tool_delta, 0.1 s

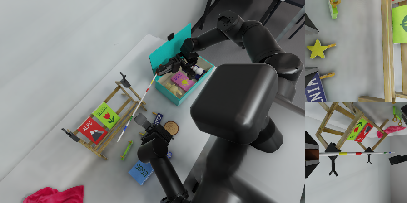R 37 772 561, -87 0 -49, 0 -100 0, 18. L -32 919 246, -33 91 25, 62 1 78, 54. Camera 989, 0 90 44, 100 0 0

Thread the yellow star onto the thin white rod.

R500498498500499501482 L501500500500500500501
